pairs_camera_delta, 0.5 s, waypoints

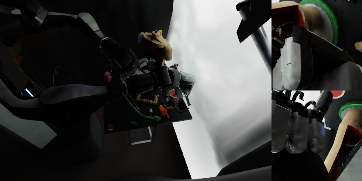R 175 23 649, -38 27 88, -78 42 -47, 52, tips 50 118 76, 54 42 81, 28 80 14, 41 79 -2, 54 79 -14. L 86 -132 736, 42 -68 60, 1 66 75, 34, tips 39 -104 74, 39 -43 77, 23 -73 15, 37 -72 0, 52 -72 -12. Camera 630, -2 -65 -76

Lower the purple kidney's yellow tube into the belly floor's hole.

R: position x=+0 y=+0 z=+0 grip=+6 thumb thumb_x=+0 thumb_y=+0 thumb_z=+0 index index_x=+0 index_y=+0 index_z=+0 | L: position x=+5 y=-3 z=+4 rotation rx=+0.1 ry=-0.1 rz=+0.3 grip=-16 thumb thumb_x=+0 thumb_y=+0 thumb_z=+0 index index_x=+0 index_y=+0 index_z=+0
